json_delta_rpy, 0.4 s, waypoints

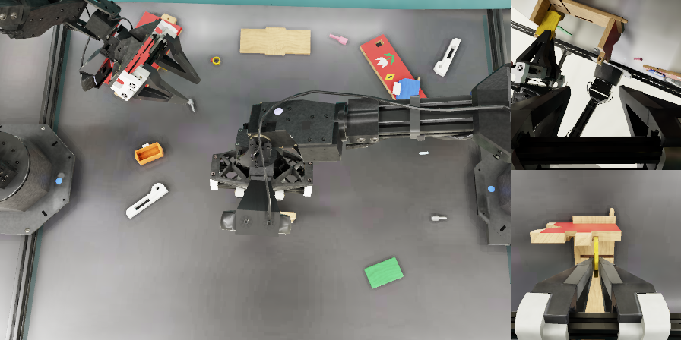R -32 21 79, -25 1 -97, 3 100 0, 3. L 138 151 127, -44 -76 -48, 88 -24 -42, 49. Camera -173 14 812, 25 2 -97, 3 -100 -1

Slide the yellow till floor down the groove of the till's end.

{"right": {"position": {"x": -0.8, "y": -1.0, "z": -13.9}, "rotation": {"roll": -0.1, "pitch": 0.0, "yaw": 0.6}, "grip": 0.00}, "left": {"rotation": {"roll": 0.0, "pitch": 0.1, "yaw": 0.0}, "grip": 0.81}}
